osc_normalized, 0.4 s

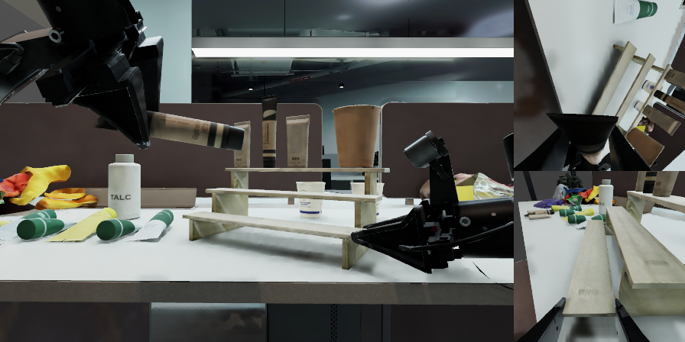R 317 -134 39, 54 83 -17, 84 -55 -1, 49. L 247 108 159, 64 -16 -76, 77 2 64, 34. Camera -38 -5 116, 100 2 0, 2 -100 0

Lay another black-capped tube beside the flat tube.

[0.000, 0.000, 0.000, 0.000, 0.000, 0.000, 0.05, 0.089, 0.249, -0.119, -0.220, 0.154, 0.374, 0.38]
